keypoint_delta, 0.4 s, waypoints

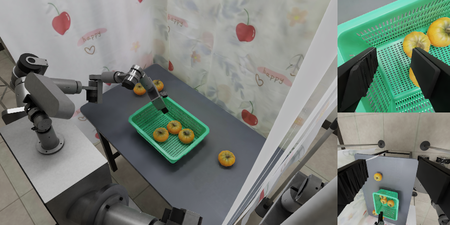R 287 666 218, 20 96 19, -66 28 -69, 72. L -27 928 825, 35 93 13, 36 0 -93, 46. Camera 1065, 0 76 65, 100 0 0

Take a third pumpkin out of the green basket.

R500500500497502497503499503 L484503402497499498507499492
